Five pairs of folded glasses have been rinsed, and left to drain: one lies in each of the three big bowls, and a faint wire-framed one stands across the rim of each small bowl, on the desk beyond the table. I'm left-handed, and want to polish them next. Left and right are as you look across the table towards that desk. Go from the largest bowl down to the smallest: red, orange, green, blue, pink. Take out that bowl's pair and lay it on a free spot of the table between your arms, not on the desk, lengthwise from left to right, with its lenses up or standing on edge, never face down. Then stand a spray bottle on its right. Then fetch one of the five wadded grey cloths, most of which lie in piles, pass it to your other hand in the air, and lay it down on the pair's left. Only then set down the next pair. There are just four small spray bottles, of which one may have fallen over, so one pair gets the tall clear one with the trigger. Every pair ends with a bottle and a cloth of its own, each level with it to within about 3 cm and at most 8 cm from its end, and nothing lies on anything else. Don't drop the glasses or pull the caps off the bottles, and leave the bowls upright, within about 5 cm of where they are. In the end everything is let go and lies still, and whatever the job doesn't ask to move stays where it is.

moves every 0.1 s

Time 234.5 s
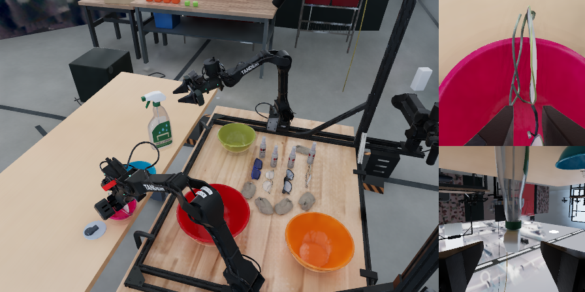C540 R453675545408518464537500407073 L410714436453577542567501574012

L500500500500500500492
L500500500500500500494
L500500500500500500495
L500500500500500500495
L500497500500500500504
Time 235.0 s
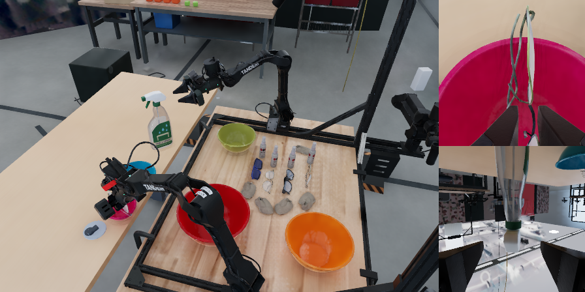C540 R453675545408518464537500407073 L410714436453577542567501574010

L500494500
L500489500
L500485500
L500484500
L501485500
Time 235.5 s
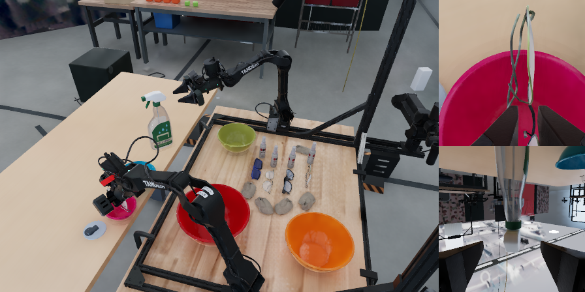C540 R453675545408518464537500407073 L410709436453578542567501574010

L501490500
L500495501
L500499500
hold
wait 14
L502499504
